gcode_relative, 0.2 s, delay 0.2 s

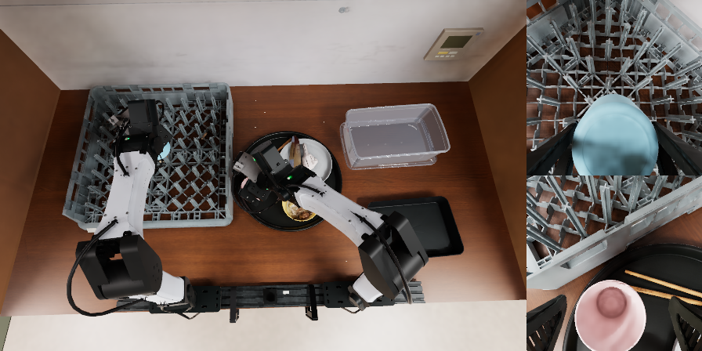R 326 56 125, 31 48 -82, 86 -50 3, 92. L 429 341 200, 49 36 -79, 71 -70 12, 62. Camera 34 29 919, 36 -1 -93, -3 -100 0

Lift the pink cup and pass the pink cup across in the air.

T1 G91 G1 X-1.8 Y-1.4 Z-17.7 A-1.8 B1.7 C0.1 S92.6
T2 G91 G1 X1.8 Y0.3 Z-28.4 A-0.5 B3.8 C0.0 S20.9
